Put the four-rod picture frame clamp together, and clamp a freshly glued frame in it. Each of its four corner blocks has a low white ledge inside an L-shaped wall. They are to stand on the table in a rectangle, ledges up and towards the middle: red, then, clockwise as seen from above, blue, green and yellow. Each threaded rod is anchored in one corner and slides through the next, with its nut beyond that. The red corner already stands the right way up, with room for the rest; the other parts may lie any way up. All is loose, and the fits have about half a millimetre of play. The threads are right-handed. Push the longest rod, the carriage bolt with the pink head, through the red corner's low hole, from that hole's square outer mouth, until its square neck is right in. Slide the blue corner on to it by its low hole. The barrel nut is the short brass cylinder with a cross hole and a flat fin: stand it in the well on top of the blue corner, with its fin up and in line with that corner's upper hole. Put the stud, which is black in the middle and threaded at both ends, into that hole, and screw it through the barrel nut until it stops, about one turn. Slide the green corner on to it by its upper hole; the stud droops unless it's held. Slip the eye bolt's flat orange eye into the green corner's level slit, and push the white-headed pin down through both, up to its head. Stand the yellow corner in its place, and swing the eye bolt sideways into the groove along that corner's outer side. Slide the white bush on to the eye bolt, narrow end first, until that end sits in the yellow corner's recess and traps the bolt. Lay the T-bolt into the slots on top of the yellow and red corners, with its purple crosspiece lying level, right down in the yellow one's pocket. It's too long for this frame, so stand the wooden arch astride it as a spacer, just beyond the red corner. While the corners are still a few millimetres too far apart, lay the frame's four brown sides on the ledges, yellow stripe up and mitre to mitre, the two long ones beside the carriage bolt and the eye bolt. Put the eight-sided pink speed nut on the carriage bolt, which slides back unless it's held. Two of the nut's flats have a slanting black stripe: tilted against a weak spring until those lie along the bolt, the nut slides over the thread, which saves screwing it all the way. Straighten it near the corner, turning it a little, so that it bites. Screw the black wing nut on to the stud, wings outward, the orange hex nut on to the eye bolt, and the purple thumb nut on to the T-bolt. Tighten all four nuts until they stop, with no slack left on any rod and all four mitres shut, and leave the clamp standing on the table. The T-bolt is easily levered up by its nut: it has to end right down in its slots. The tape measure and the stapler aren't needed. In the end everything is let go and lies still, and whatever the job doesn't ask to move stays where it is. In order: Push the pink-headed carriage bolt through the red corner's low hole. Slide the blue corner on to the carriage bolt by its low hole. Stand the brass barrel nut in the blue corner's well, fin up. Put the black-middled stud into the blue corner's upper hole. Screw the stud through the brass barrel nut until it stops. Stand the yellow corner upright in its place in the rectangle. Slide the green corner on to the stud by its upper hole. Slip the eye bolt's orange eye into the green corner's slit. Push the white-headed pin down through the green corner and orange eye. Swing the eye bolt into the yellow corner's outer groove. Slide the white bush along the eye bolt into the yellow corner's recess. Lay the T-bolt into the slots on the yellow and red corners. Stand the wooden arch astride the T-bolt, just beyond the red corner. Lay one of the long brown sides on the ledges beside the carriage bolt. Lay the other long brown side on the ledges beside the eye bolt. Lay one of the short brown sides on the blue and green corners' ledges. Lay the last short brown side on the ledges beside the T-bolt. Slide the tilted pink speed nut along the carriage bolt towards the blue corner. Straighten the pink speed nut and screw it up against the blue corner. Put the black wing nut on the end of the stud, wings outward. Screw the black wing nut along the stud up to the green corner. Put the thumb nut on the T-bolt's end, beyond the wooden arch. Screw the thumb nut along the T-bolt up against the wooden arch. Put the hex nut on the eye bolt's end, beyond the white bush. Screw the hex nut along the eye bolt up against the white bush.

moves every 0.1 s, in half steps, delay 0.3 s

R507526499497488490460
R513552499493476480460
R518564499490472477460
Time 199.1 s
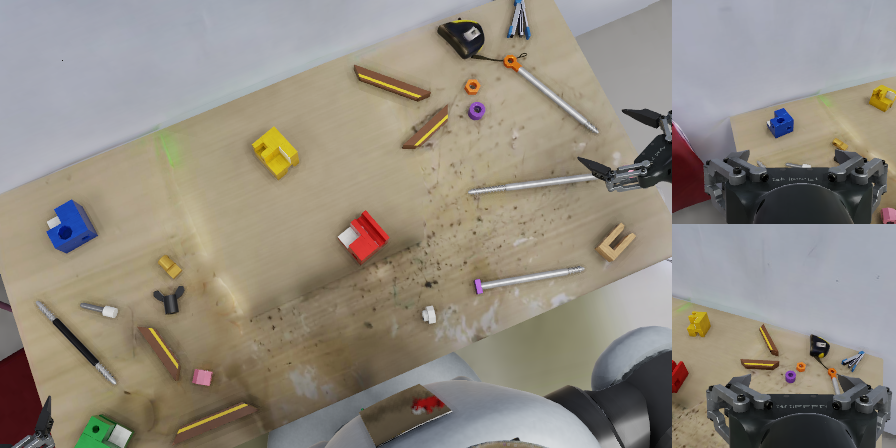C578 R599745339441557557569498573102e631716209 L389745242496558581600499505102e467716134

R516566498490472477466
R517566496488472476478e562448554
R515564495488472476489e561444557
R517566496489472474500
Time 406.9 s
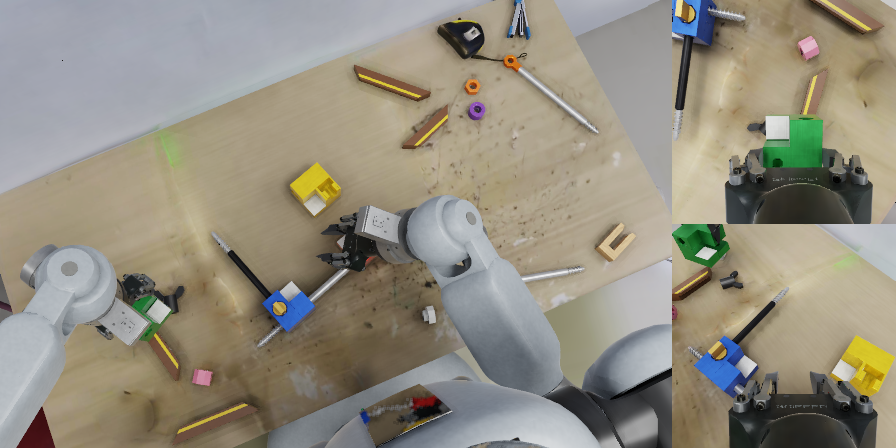C578 R493787302443581509520503598038e586740221 L419785275500600500441500419066e391676196

L500496504
L501496503
L501496503
L501498503
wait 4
R494502498509488499500 L500468504
R487504495516474498500 L500438506
R485506494519470497500e547502543 L504436532503502499490
R484502498520472498500e549502548 L513450548500506500490
R493502497514480497500 L512470539
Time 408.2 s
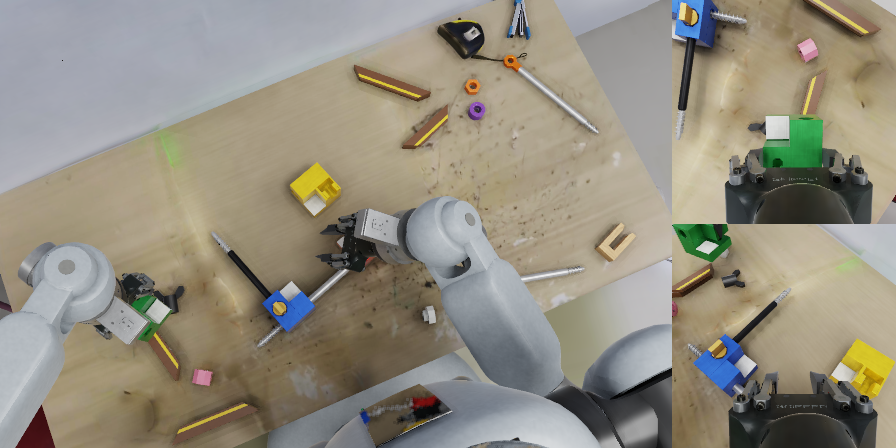C578 R493787302442581509514499599038e587740222 L419781275500600499441499419066e391676196

R491502496512482498500 L511490546500504500490
R488502497513478499500 L517504554500506500490
R490502498513478499500 L525502566501506498490e509502568
R489502500516480498500e529498536 L518510561500506500490e511498569
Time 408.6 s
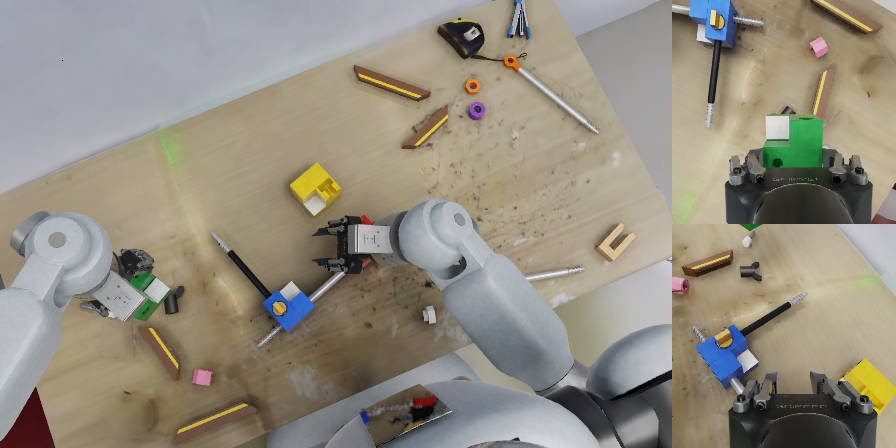C578 R490788301442581509497487599038e594741228 L421772283499600500439500421066e391675202

R489502500516480498500e530496538 L517520563500506500490
R489504495514478497500 L520526558499506502490
R488502497514478497500 L516538552499504502490
R488502497515478500500 L514550545500504500490
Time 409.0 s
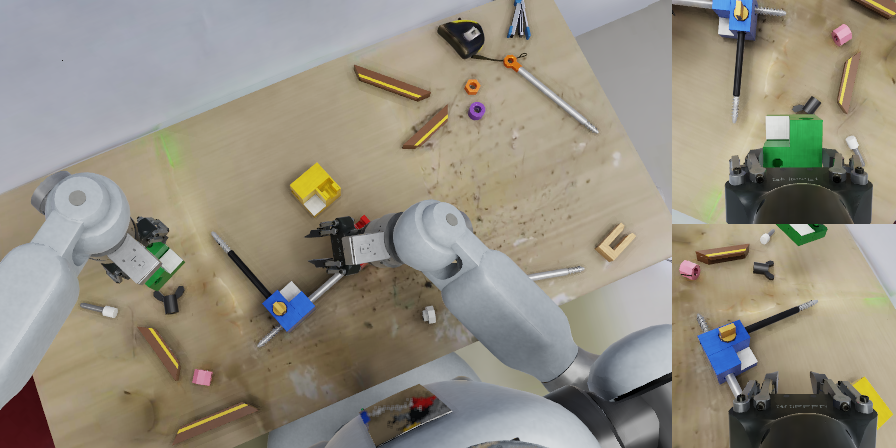C578 R488788300442581509483477596038e598740233 L427773297500600500434500424066e393677214

R490502498515478500500 L511558537498504499490e521510550
R493504497514480497500e521494539 L508564529e521510543
R489502500516480498500e521494543 L504566523
R490504498516478498500 L501572513499500502490
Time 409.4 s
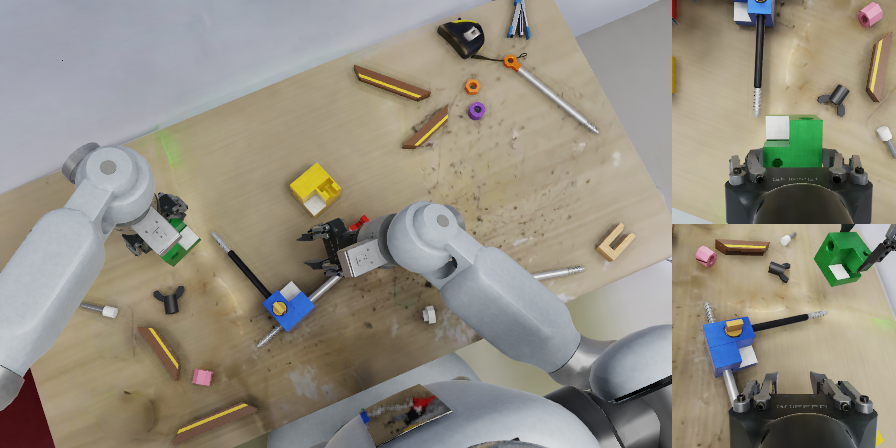C578 R486789299441580508470468590038e601740238 L431780307500600501432501427066e397681225

R494502498509486499500 L502544505
R492502499512482498500 L504542506
R486504497519474497500 L509558515
R491502501513482499500 L511546505
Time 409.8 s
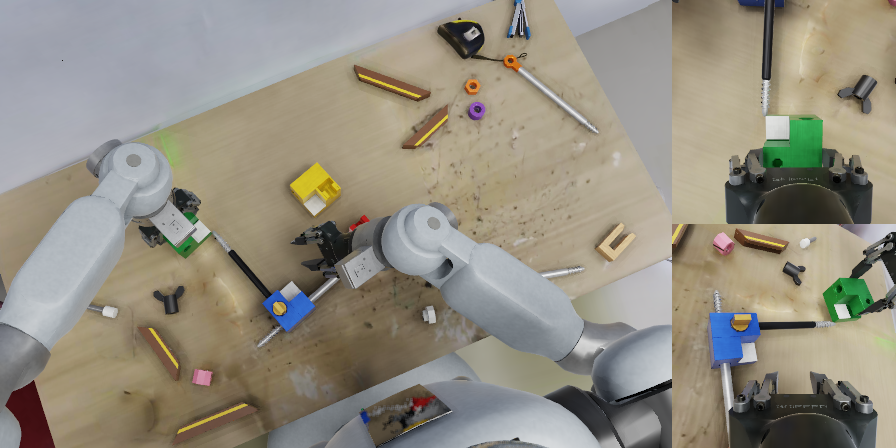C578 R484790299441580508456459580038e605739245 L433794312500600501430500428066e402685233

R490502498513482499500 L499516497
R488504497520474498500 L493500501
R484504496522468498500
R484506496522468498500
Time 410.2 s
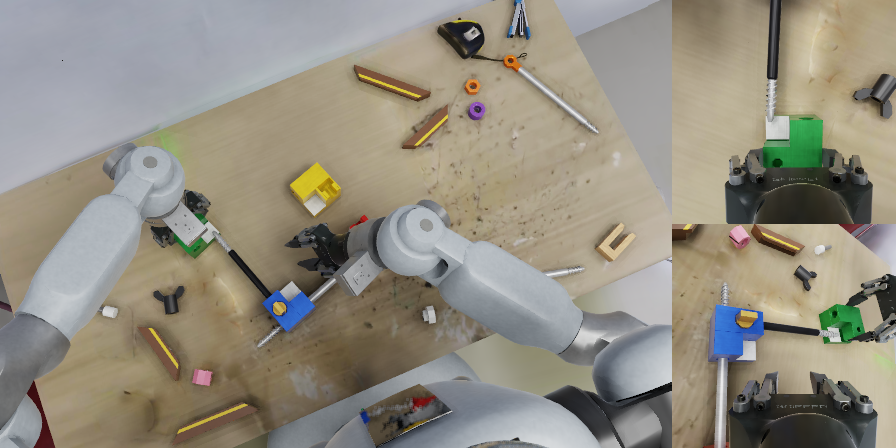C578 R482790298440580508445452568038e606738250 L435803314500600500430500428066e406689236

R486506498523470496500
R484504496523470496500
R484504498522470498500
R486504497522470498500
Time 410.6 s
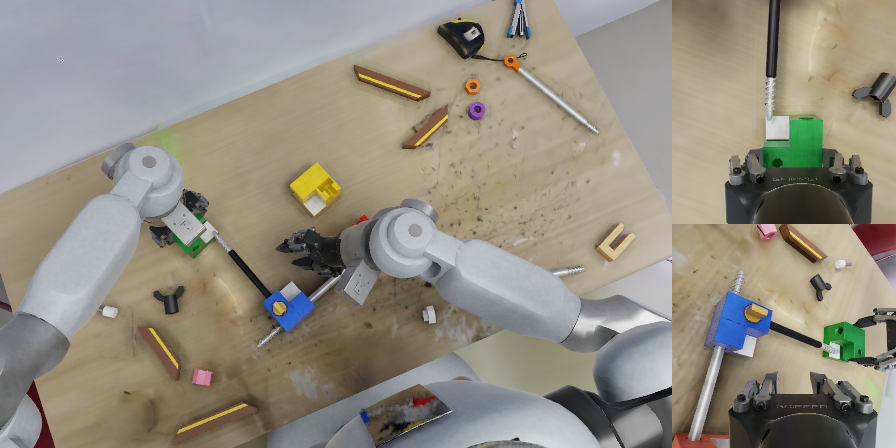C578 R478791297439579508432443546038e607737256 L435803314500600500431500428066e406689236

R488506497523470496500
R486506497522468498500
R484504498522468498500
R487506499523470496500
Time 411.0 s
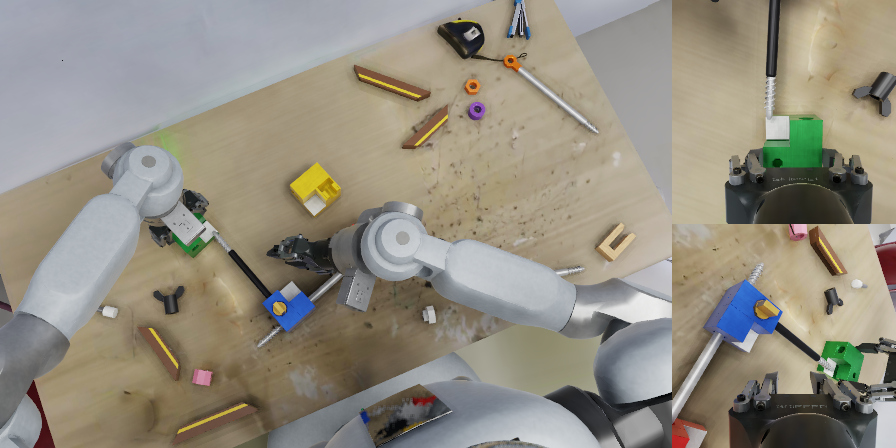C578 R475792296439579508424439520038e607736262 L435802314500600500431500428066e406689236

R484504498524470499500
R486506498524470499500
R488508497523470496500
R488506497523470496500
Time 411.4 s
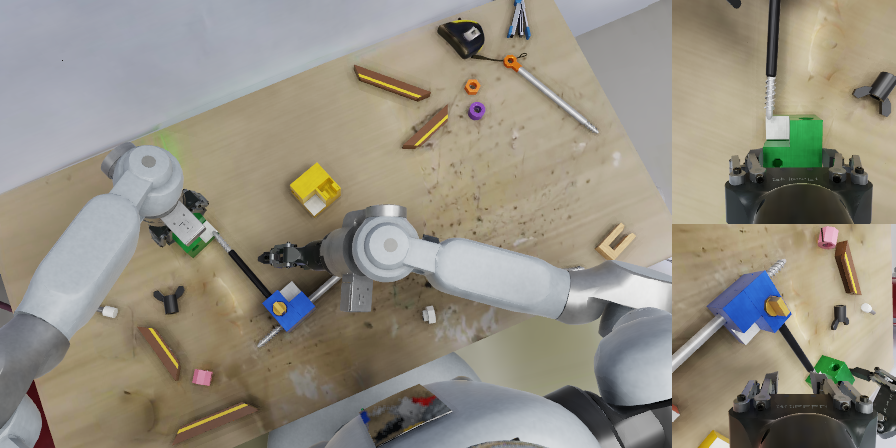C578 R471792296438578507422438492038e606734269 L435803314500600500431500428066e406689236

R487504499520474498500
R489504500518478499500
R492504499515480500500
R494506498513484499500
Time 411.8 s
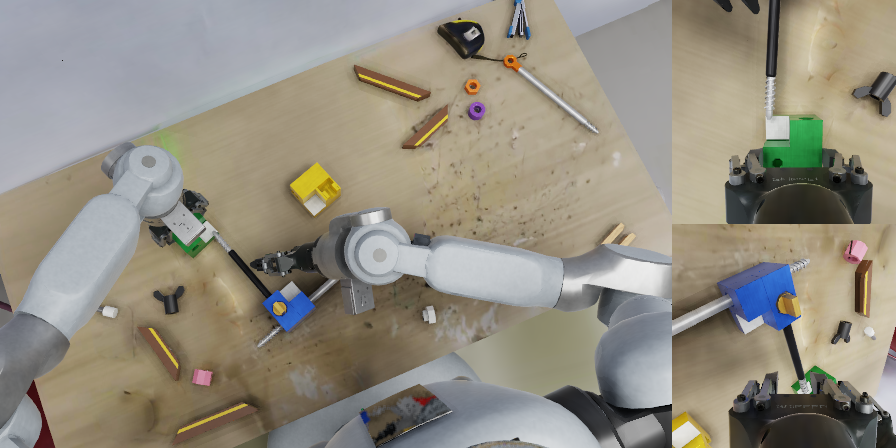C578 R468793295437577507425442468038e605732274 L435803314500600500431500428066e406689236

R494504500512484496500
R493502497512484498500
R491500501511488500500
R498504499505494498500e499490519
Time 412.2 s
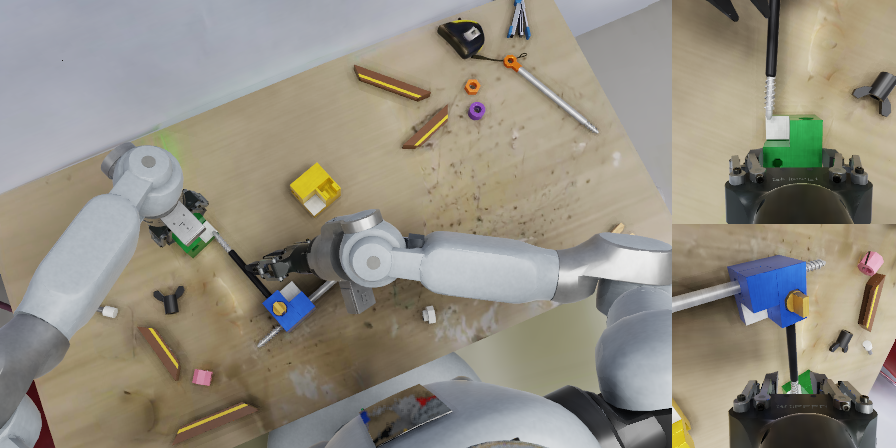C578 R466794294436577507431448449038e604731278 L434803314500600500431500428066e406689236

Re500492515
R504500506
R506502502
R504502502
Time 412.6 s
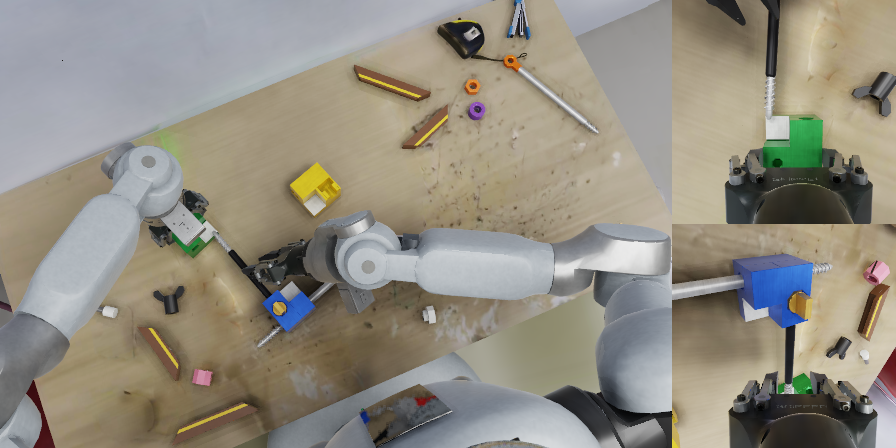C578 R464794294436577506435451442038e603730281 L434803314500600500431500428066e406689236

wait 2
R494516504
R489528506500502500500
R486532507
R491524505
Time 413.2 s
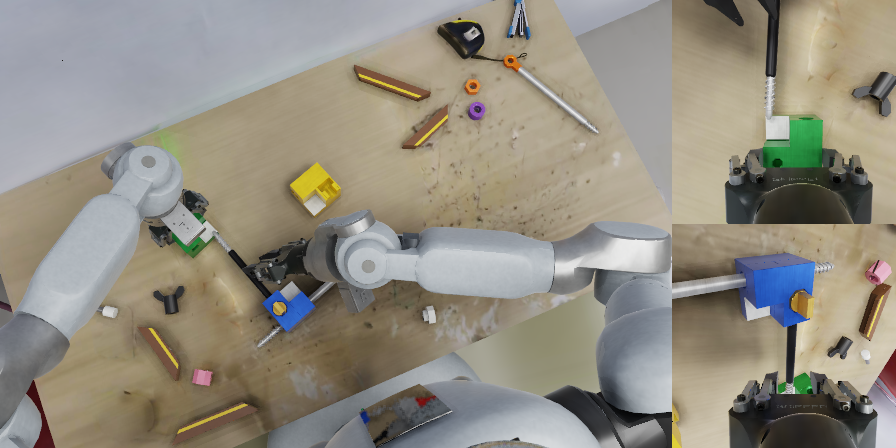C578 R465794294436577507435451442038e603729282 L434803314500600500431500428066e406689236

R490516503
R486510503
R487508501
R490508503500502500500
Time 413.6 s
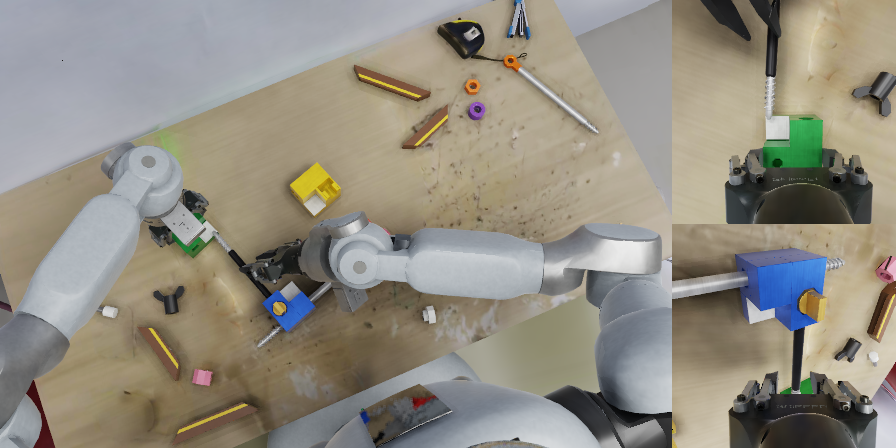C578 R462800295436577507434451443038e600731282 L434803314500600500431500428066e406689236

R491508501
R492508499
R492508499
R491506501
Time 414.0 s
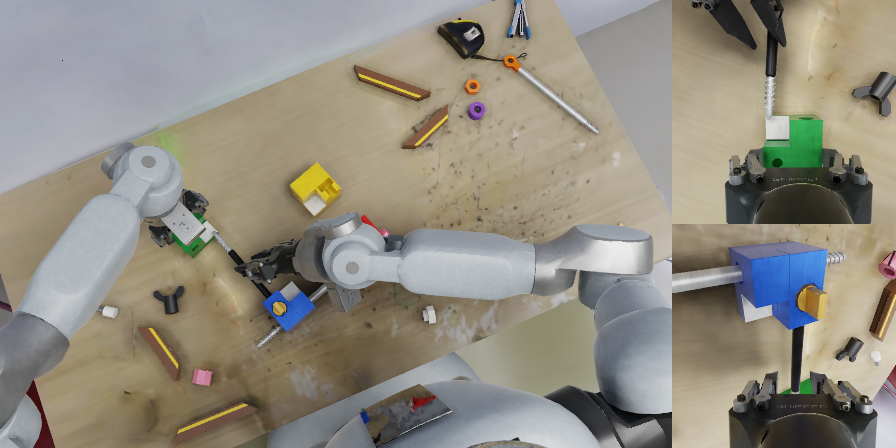C578 R460801296436577508434451443038e597731281 L434803314500600500431500428066e406689236

R496502500500500500461
R499500502500500500461
R499500502502500501474
R499500502502500501488
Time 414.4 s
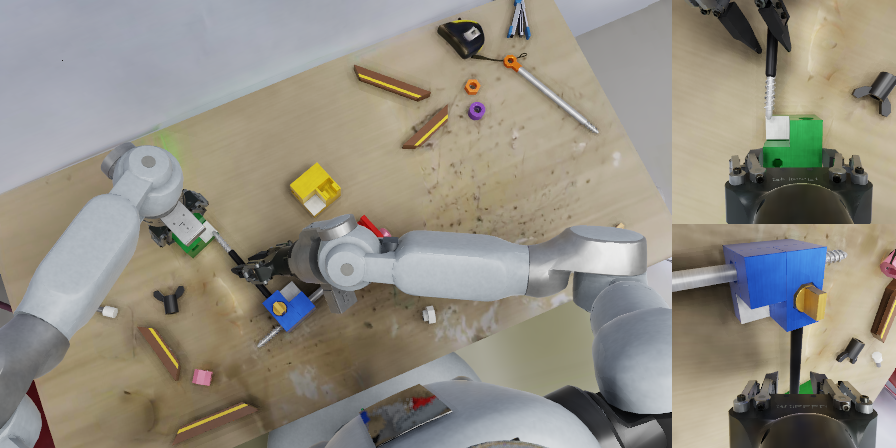C578 R459803295436577508434451444032e596732281 L434803314500600500431500428066e406689236

R500500500500500500488e501496509
R502500501500500500488e501496509
hold
hold
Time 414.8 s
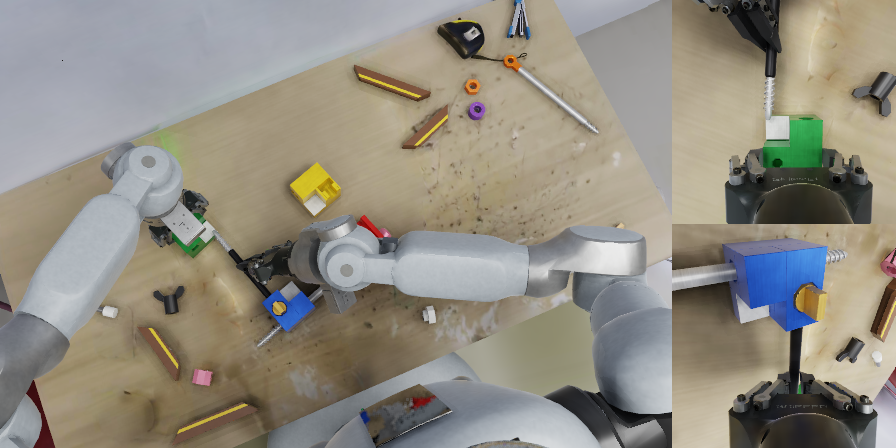C578 R458803295436577508434451443013e596732281 L434803314500600500431500428066e406689236

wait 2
R500498500502500501490
R500496500503500503490
R500494500505500504490
R500494500505500504490
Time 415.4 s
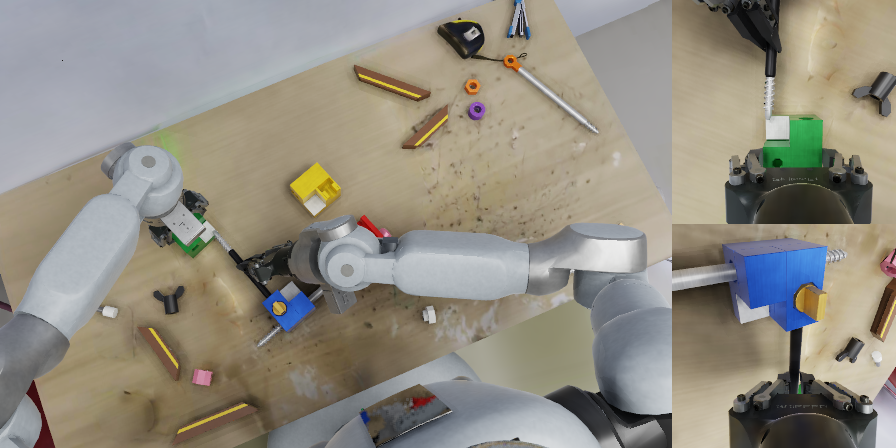C578 R458803295436576508434451443013e596731282 L434803314500600500431500428066e406689236

hold
hold
hold
hold
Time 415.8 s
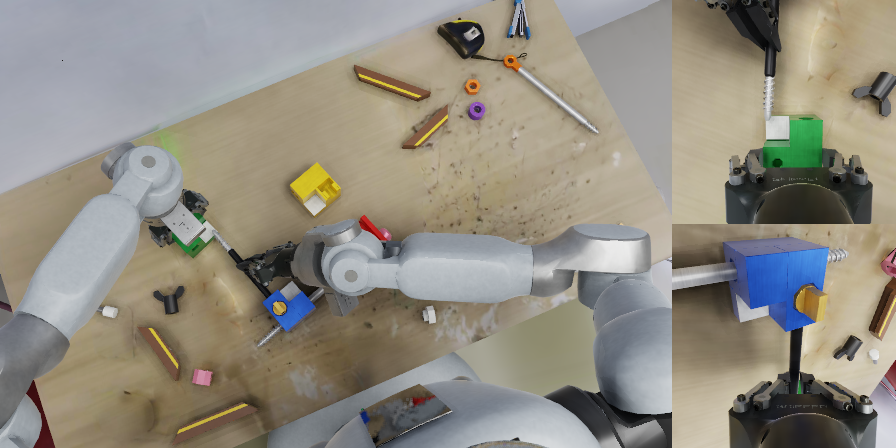C578 R458802296434575510435451442012e597731282 L434803314500600500431500428066e406689236

L499500513500504500490
L498500525
L513498531500504500490
L524498527500504500490
L525500519500504500490
L518500514
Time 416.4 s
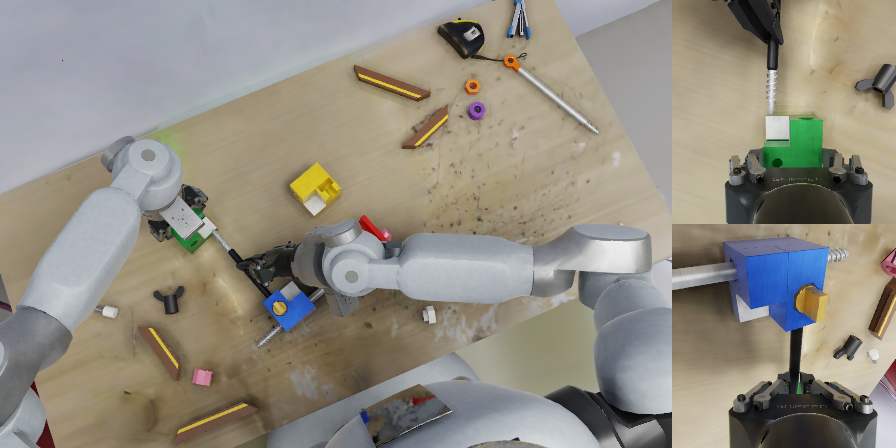C578 R458802296434574510435451442012e597731282 L434803316500600500429500429066e407689238

L515500511500504500490
L515498511
L513498510
L512500507
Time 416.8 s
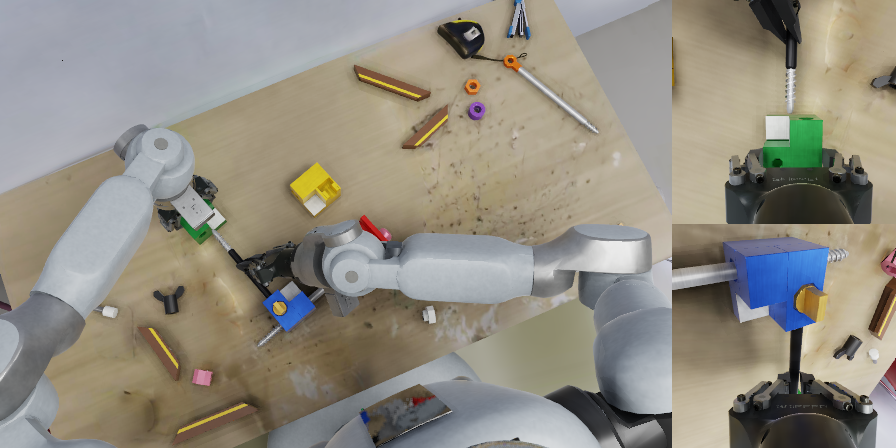C578 R458802296434574510435451442012e597731282 L438803321500600500427500431066e410690242

L510500506500502500490
L510500506
L510498506
L507498505
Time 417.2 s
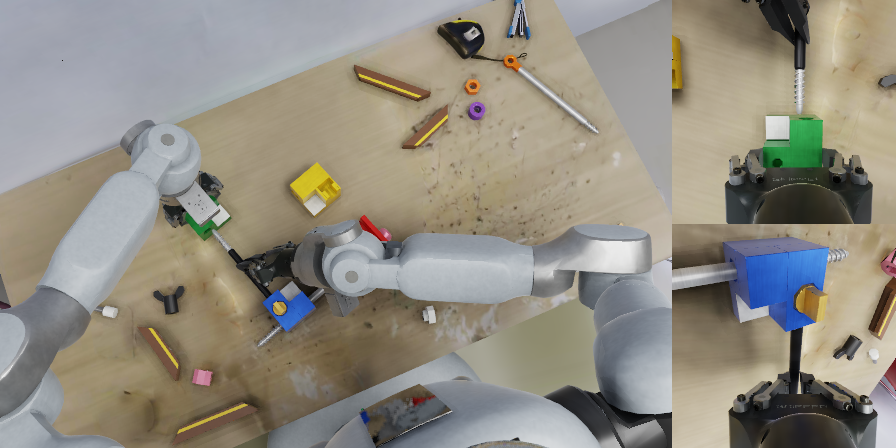C578 R458802296434574510435451442012e597731282 L440802322500600501426500432066e411690244

L506500502
hold
L504500502
hold
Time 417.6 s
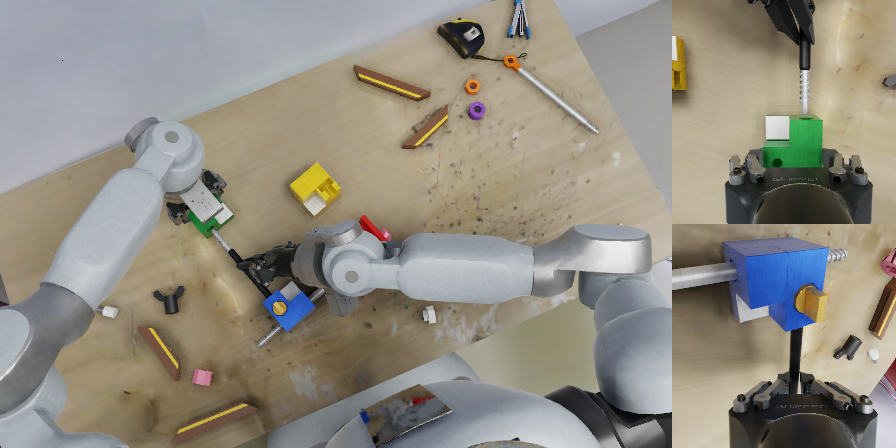C578 R458802295434574510435451442012e597731282 L442802323500600501426500433066e412690245

hold
L504500500
L504500500
L504500500
L504500500
L504500500
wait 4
L507498494
L511498489499502502490
L509500489
L503500493
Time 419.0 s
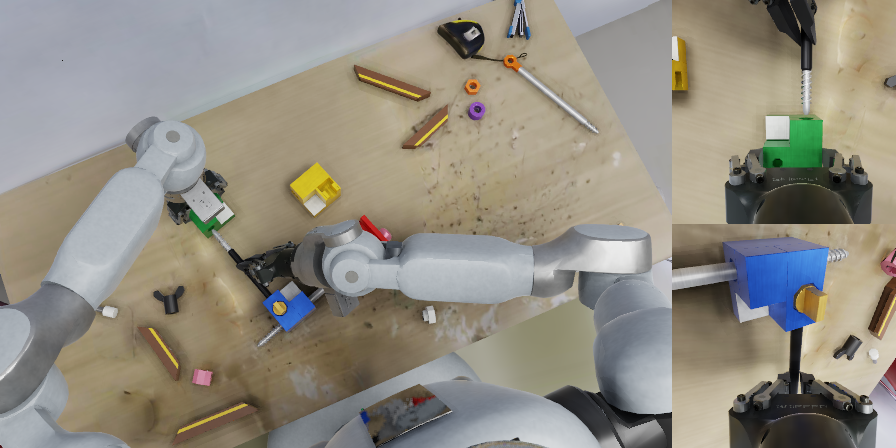C578 R458801295434574510435451442012e597731282 L442802323500600501426500433066e412690245

L499500493
L501502492
L501502492
L501502492
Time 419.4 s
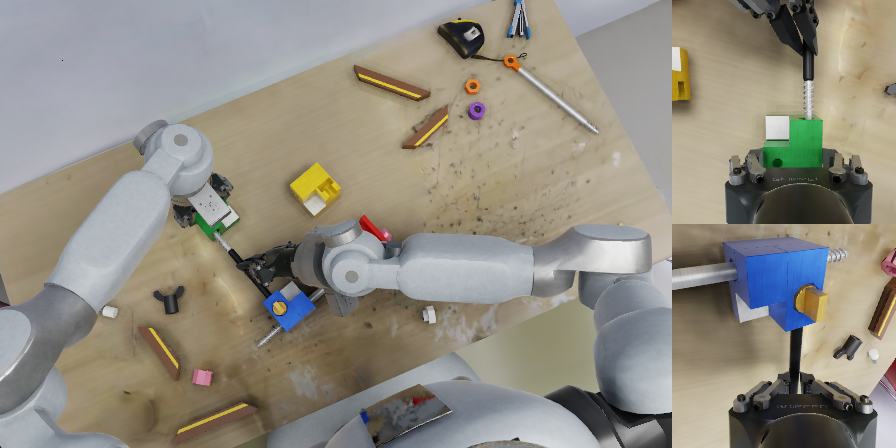C578 R458801295434574510435451442012e597731282 L444802322499600500425500434066e412690245

L501500492
L504500491
L504502491
L506502490
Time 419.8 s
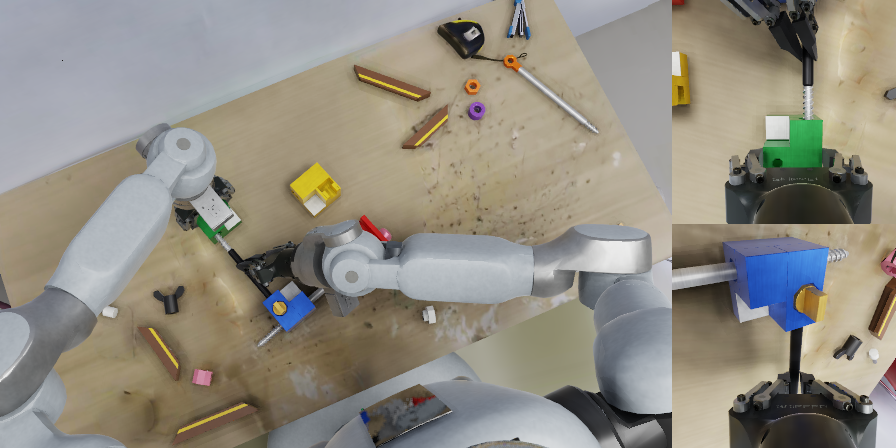C578 R458802295434574510435451442012e597731282 L445802320499600500425499433066e411691244

L506502492
L506502492
L505502493
L502502496
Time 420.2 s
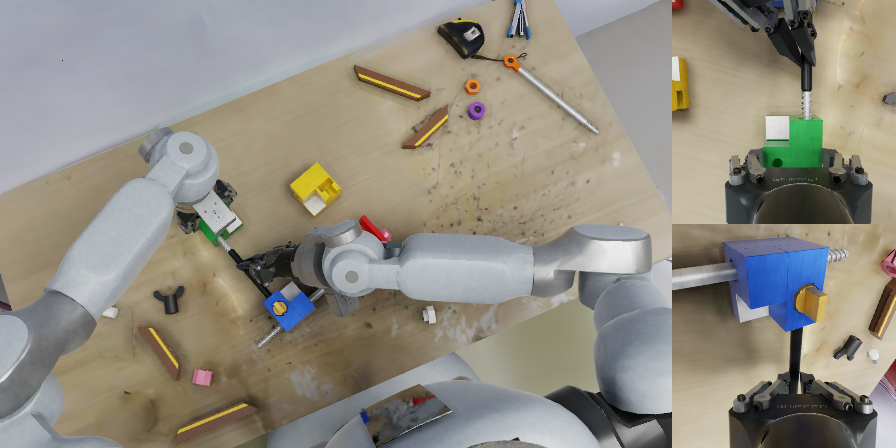C578 R458802295434574510435451442012e597731282 L446802319499600500425499433066e411691243

hold
hold
L504502495
L507502492
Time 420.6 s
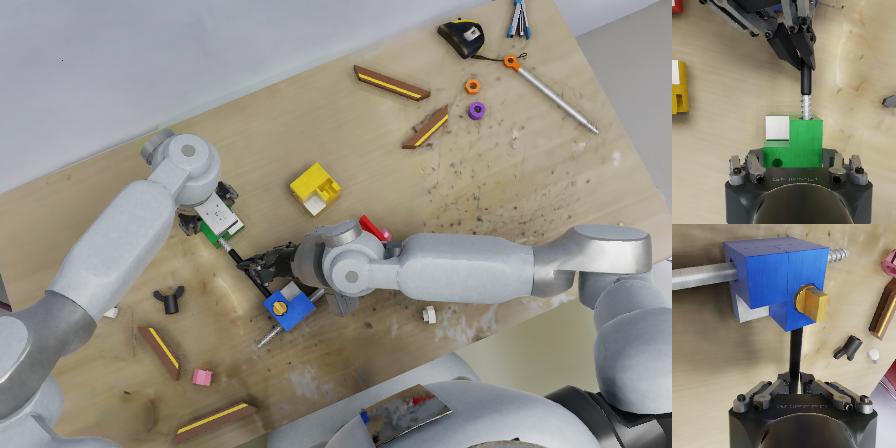C578 R458802295434574510435451442012e597731282 L447802318499600500425499434066e411691243

L511502489
L511502489
L511502489
L512502487
L512502486
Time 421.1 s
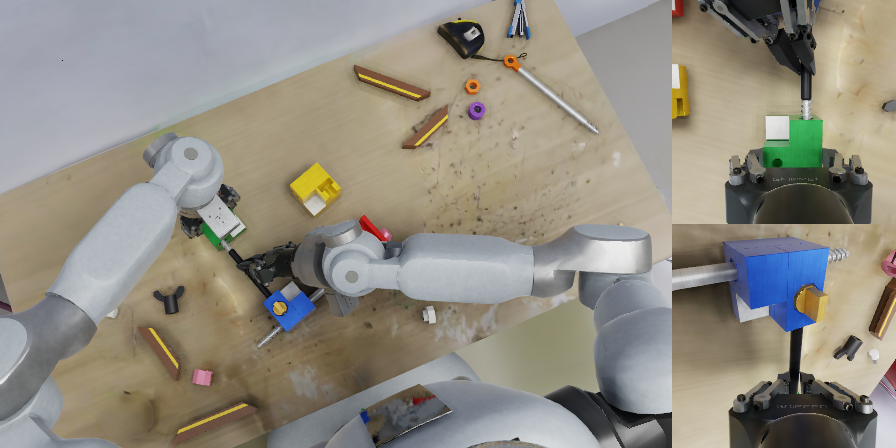C578 R458802295434574510435451442012e597731282 L448802317499600500426499433066e410691242

L512502486
L512500487
L512500487
L507502492
